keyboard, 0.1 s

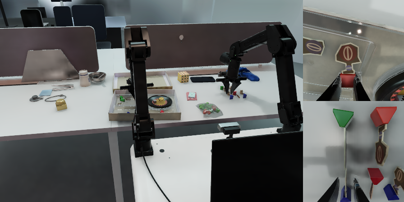R 433 533 1067, 0 100 -2, 99 0 14, 23. L -72 534 984, 1 100 -2, 97 0 24, 20. Camera 559, 0 48 88, 100 0 0

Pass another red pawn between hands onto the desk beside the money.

R> a3 r12 s2 e1 j2 L> d7 r14 e1 l1 x13
